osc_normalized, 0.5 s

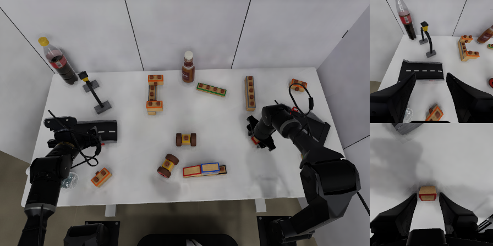R 320 -271 17, 1 -1 -100, -89 -45 0, 51. L 300 330 182, 73 6 -69, 8 -100 -1, 68. Camera 2 13 852, 43 -1 -90, -2 -100 0

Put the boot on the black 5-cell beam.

[0.001, -0.002, 0.017, -0.005, 0.011, -0.002, 0.61, 0.000, 0.000, 0.000, 0.000, 0.000, 0.000, -0.37]
